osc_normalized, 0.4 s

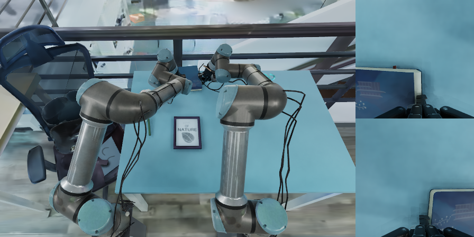R 807 -144 23, 16 26 -95, -16 96 24, 0. L 788 16 23, 22 -22 -95, -7 97 -24, 0. Camera -99 20 1012, 54 0 -84, 0 -100 0

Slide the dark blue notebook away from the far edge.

[-0.370, -0.094, 0.001, 0.000, 0.000, 0.000, 0.99, -0.369, -0.095, 0.001, 0.000, 0.000, 0.000, 1.00]
